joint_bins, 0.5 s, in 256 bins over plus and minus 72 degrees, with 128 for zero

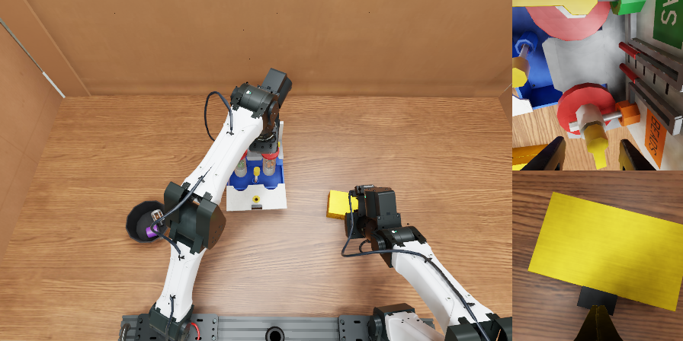R joints 9 68 31 -21 1 2, 277 -213 80, 51 5 -86, 9 -100 0, 0. L joints -27 130 135 -80 -2 -111, 443 29 198, 25 -10 -96, 96 -8 26, 36. Camera -18 47 923, 46 1 -89, 1 -100 -1

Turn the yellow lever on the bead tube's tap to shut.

128 128 128 128 128 128 1 128 129 127 132 128 130 97
